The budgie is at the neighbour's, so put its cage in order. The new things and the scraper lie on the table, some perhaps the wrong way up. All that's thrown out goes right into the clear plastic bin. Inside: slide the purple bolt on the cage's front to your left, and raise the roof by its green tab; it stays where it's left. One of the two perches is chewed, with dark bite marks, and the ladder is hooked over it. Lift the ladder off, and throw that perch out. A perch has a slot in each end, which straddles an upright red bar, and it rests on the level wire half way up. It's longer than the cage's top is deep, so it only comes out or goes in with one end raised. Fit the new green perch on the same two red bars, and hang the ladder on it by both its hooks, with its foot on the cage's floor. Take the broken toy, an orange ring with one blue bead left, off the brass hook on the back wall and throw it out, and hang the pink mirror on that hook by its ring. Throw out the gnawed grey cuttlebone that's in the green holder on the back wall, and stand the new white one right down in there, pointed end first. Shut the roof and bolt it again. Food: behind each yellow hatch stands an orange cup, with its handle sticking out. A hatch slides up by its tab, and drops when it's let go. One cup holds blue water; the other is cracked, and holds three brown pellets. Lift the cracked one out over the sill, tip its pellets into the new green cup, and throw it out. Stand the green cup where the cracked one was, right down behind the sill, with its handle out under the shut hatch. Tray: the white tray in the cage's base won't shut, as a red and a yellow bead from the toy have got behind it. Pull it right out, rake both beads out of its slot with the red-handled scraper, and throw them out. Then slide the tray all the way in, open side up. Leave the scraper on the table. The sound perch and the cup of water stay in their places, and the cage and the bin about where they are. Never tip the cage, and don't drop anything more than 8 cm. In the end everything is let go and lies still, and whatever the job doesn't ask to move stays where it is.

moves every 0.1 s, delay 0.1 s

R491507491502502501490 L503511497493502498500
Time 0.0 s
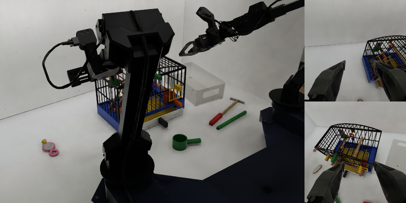C530 R529602518425559530549520585069 L455606471464544583589491544069

R482514480504503503490 L506522495486503495500
R483512479504501502494 L505518496488503496500
R482509477505501503489 L506516497488503496493
R481509478506504503489 L508519496485504495493
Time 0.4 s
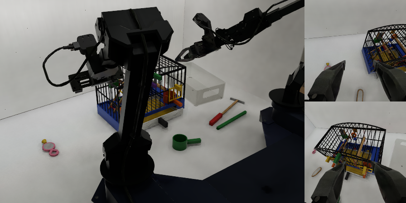C530 R525606514425556535553519583058 L457613468469556577590492542068

R475508470507505504484 L509524493482505494491
R472505467508506505489 L510524493481505495495
R475508467509508504483 L511524492481505495493
R475509467509509504487 L511524492480505495500
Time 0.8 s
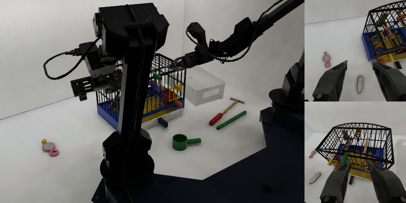C530 R518610505427550546559514580038 L460622464477574564592494540058

R477514468510510504485 L512523492480505495494
R479518471511512504491 L512522492480505495500
R483523475511513503495 L512521492481505495494
R485525478511513503500 L512522491480505495495
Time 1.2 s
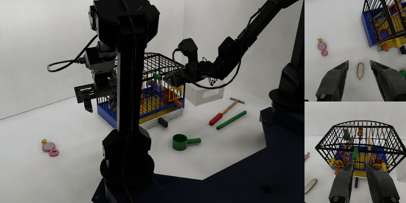C530 R512618495434542562570505571022 L464631459486589544593497536051

R485520488510510503500 L512521491481504495500
R484514497508507503500 L512521491480504495500
R487504501504504503500 L512521491480504495500
R492498499501501503500 L512519492482504496500
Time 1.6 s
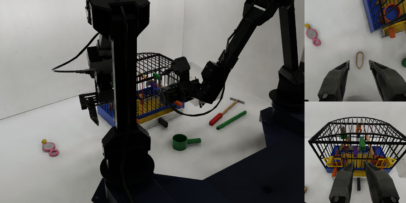C530 R508626492442533575578497562021 L469640454495598517595499532048

R495495499 L509513496488503497500
R495494497 L505510498492502499500
R495494498 L503511499495502499500
R495492498 L503511500496502499500
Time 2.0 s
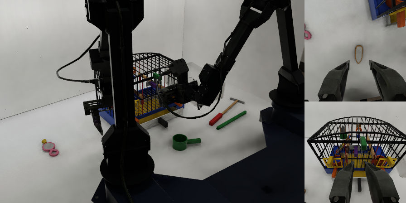C530 R508627492442533575579497562021 L471646451499600503595500530048

R495493498 L503508501497501500500
R496494498 L503506502498502500500
R497494498 L503505503498502500500
R498495500 L502505503
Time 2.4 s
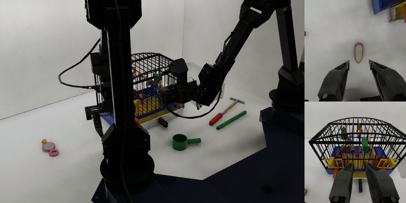C530 R507626492442532575578498562021 L472649450500600499596500529048

R499496500 L502504503499501500500
R499498500 L501502503
L501499504
R500499501 L500497505
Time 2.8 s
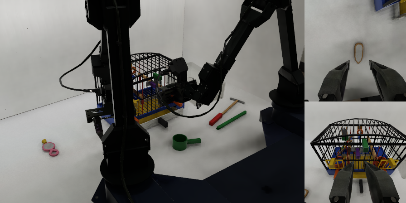C530 R507625492441532575578499562021 L472651449501600497596500529048

L501497505
R500501502 L501497505
R500501503 L500497505
R501501502 L500498503
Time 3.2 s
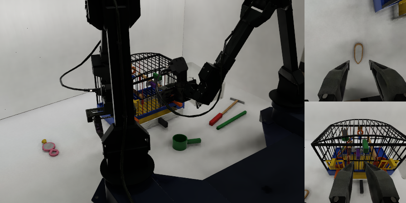C530 R507625492441531574578499562021 L473651450500600497596500529048

L500498502
L500499502
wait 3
R497501505 L499514500500501500500
R494501509 L499529500
R493502510 L499533499
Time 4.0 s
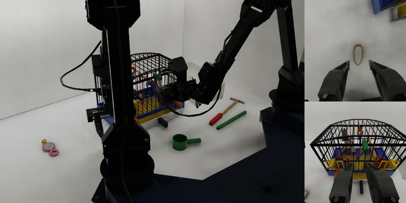C530 R506625494441532574578499562021 L472654451500600498596501528048

R490502511500501499500 L499525497
R488504511 L499518496
R492504508 L500514495
R495504503 L500513496
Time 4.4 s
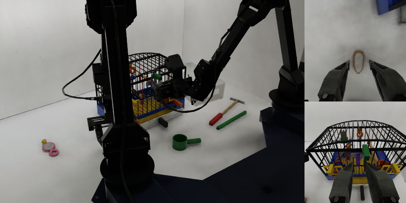C530 R503625497442532575579500561021 L472660452500600499596501528048

R493504496 L500513495
R490505491500498498500 L500514495
R488504489 L500510495
R487505487 L500506494
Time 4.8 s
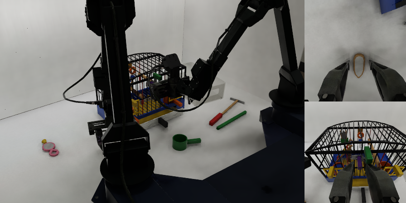C530 R501625498442532575579500561021 L472664452500600499596501528048

R486504485 L500503495
R486504485 L500502496
R489504486 L500502495
R494504490 L500502495
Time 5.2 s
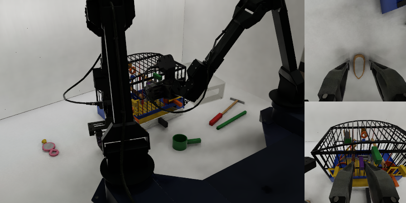C530 R497625495442533575579500561021 L472665452500600499596501528048

R496503492 L500502496
R497504492 L500502495
R504502493 L500501496
R512500494 L500501497
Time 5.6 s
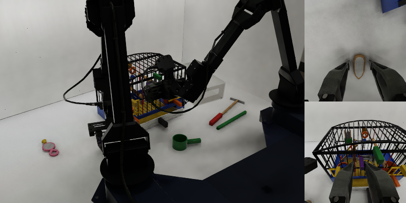C530 R497625495443533575579500561021 L472665452500600498596501528048

R518502485 L500500499500501500460
R519501478 L500500498500501500460
R513502482 L500500499500501500467
R508500490 L499500500500500500472
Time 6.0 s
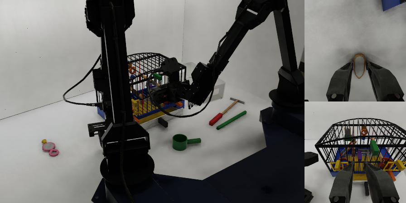C530 R501626490441533574578499562021 L472665451500600498596501527029

R505500499 L500500500500500500472
R504500500 L500500500500500500472
R512489503499501500505
R519481506499501500505
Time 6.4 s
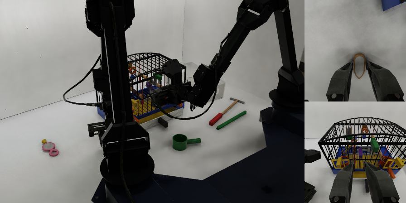C530 R503625489442533574578499562023 L472665451500600498596501527029

R520478506499500499500
R517482506
R512490505
R511492505499501498500
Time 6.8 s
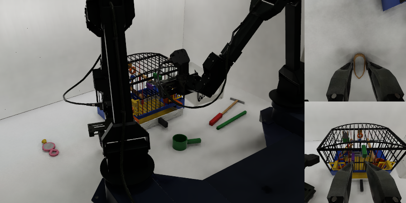C530 R508618490441534574578501562025 L472665451500600498596501527029

R510493505
R510493505
R507496503
R506498505
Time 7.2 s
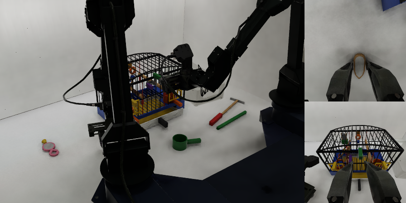C530 R511615491442535574579501562025 L472665451500600498596501527029

R506499506
R505499506
R500501506
R497505505
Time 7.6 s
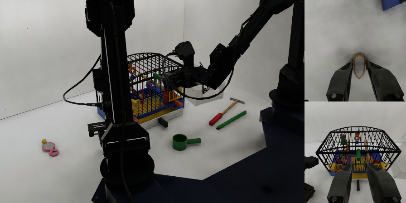C530 R511614492442535573579501562025 L472665451500600498596501527029

R497505505
R498505504
R498504503
R498503502
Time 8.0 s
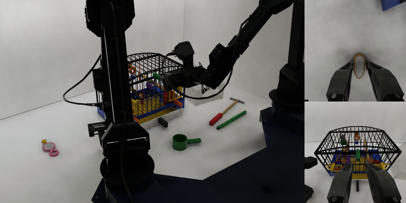C530 R511614493442535573579501562025 L472665451500600498596501527029

R498503502
R499502503
R499501502
hold
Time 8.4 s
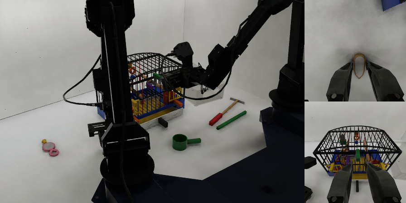C530 R511615493442535574579500562025 L472665451500600498596501527029

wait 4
R492505512 L498486505501500500490
R483509523 L497472509503500500490
R483509525 L497469511503500501490
R490505514 L497476506503499501490
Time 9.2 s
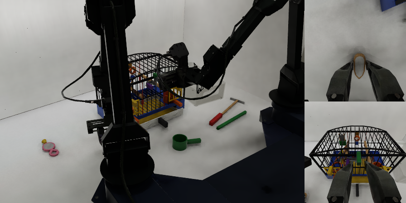C530 R507617498443536574579499562025 L471661451500600498596501527029

R495501503 L497483500501498500490
R498500498 L495488498501497500490
L493492495500497500490
R499499498 L492500492499496500490
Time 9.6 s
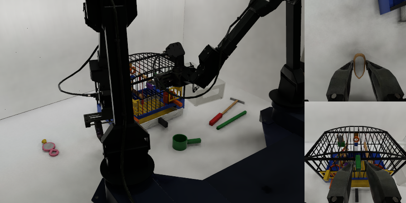C530 R506618501443536574579499561025 L470656451500600499596501529029

L491505490499496499490
R500500499499499500474 L493508493
R500500499499499500474 L497509497
R501500499499500500487 L500508499
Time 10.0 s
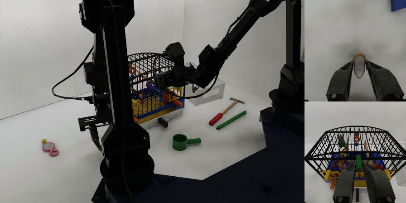C530 R505618501442536573578499562012 L466658448500600498594501533029

R501499499500500500489 L501507500
R501499500500500500489 L501507500
R501499500500500500489 L501507501
L502509500
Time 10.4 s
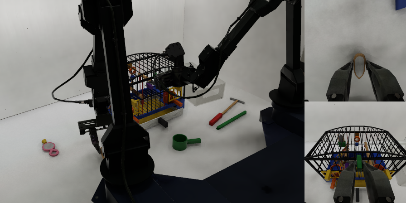C530 R505618501442536573578499562012 L466660448500600498594501533029

L502511501
R500485503 L502509501
R499470504 L501506501
R497459506 L502504501
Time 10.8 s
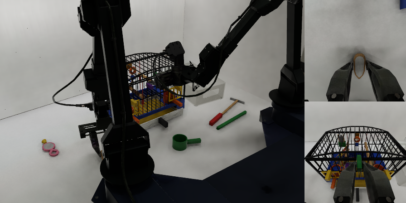C530 R505616501442537573578499562012 L466663448500600498594501533029

R497465505500501502490 L502502500
R495464509500501503490 L502503500
R494460512500501503490 L502505500
R492457513501501503490 L502505502
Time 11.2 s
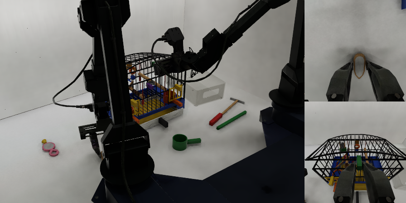C530 R504604503442538572578500562012 L466664448500600498594501533029

R489457516501501503490 L502504501
R488456519502501503490 L502502500
R490466515502501503490 L501501502
R488467517501500503490 L501501501
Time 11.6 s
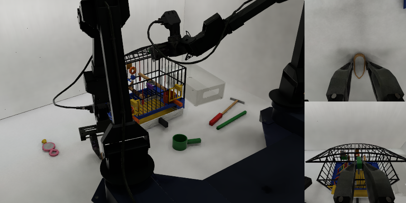C530 R501594506442537573578500562012 L466665448500600498594501533029

R486464521
R481464527501500502490 L502501501500500500518
R478469529502501501490 L502501500500500500518
R477472531 L501500501500499500516
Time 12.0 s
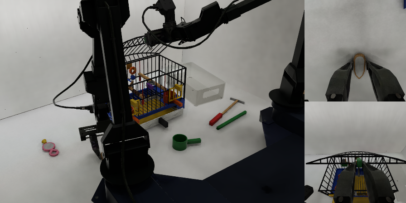C530 R497585512442537572578500563012 L466665448500600498594501533037

R476475533 L501499501
R475478534
R475482535
R474486536
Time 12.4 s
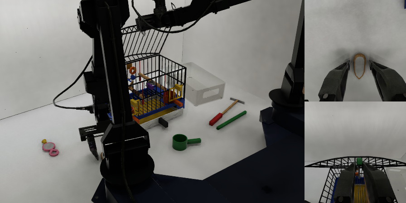C530 R488575524442536573579500562012 L466666448500600498594501534046

R474489537
R473492537
R473495537
R473499538
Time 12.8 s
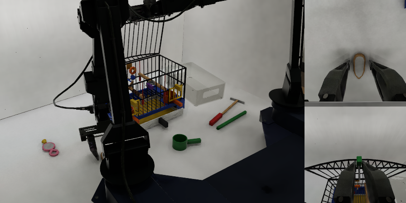C530 R480572535442536573579500562012 L467666448500600498594501534046

R473502538
R481503525
R484505524
R484506523
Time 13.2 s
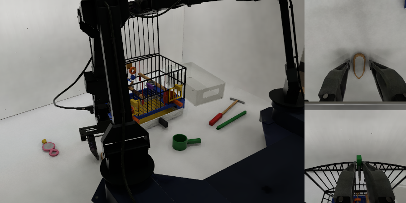C530 R474572544442536573579500562012 L467666448500600497594501534046

R484507524
R488505516
R491506514
R491505513
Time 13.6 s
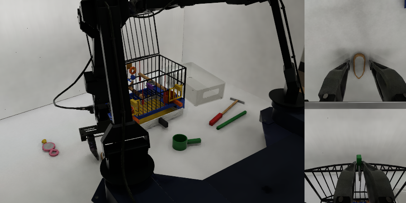C530 R470574549442536573579500562012 L467666448500600497594501534046

R491506514
R492506512
R493504511
R493504510
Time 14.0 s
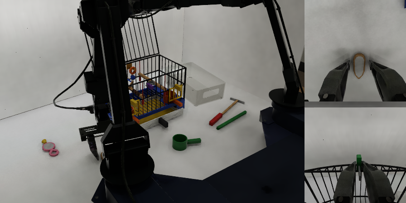C530 R467575553442536573579500562012 L467666448500600497594501534046

R493505510
R493504510
R495503507
R497502505
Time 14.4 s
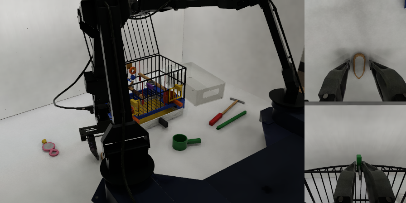C530 R466576555443537573579500562012 L467666448500600497594501534046

R498502504
R498502504
R498502504
R499500504
R499500502
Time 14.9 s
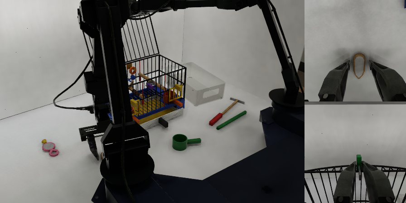C530 R465577555442536573579500562012 L467666448500600497594501534046

R500501502
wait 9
R499501501500500500518 L499485503501501501500
R500500502500500500519 L498471506502502501500
R500500501500500500515 L497461508503503501500
